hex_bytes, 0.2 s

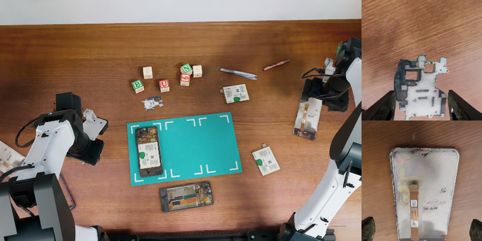R 437 849 378, 0 100 0, 94 0 -33, 84. L -250 851 210, 1 100 -3, 95 -2 -32, 45. Camera 907, 1 94 35, 100 -1 0

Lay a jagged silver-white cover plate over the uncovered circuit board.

80080080080080080014B8D38B37F48008129C2943
